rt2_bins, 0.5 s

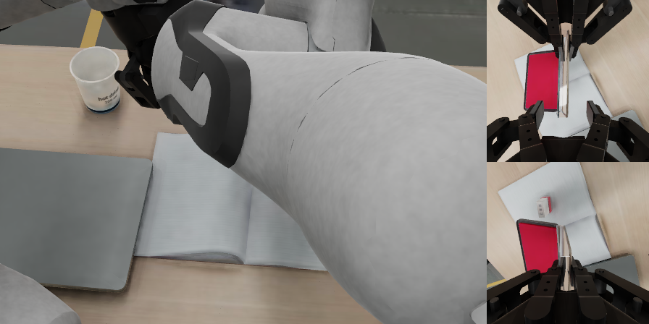R 315 19 209, 16 20 -97, -92 39 -7, 6. L 350 103 233, -10 -39 -91, -91 40 -7, 53. Camera -228 -21 892, 59 6 -81, 10 -99 0

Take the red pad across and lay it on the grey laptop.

0 128 128 128 128 129 129 255 127 124 118 128 128 128 95
